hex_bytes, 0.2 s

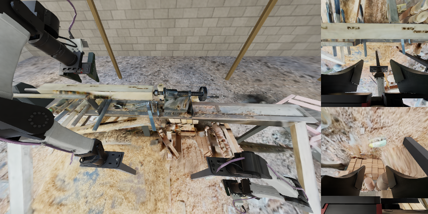R 557 1060 25, -1 100 0, -100 -1 6, 67. L -355 241 391, 3 86 50, 100 -2 -3, 87. Camera 564, -2 76 65, 100 2 0

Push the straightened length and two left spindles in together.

7258247FF8058008073A2800800800800800800000
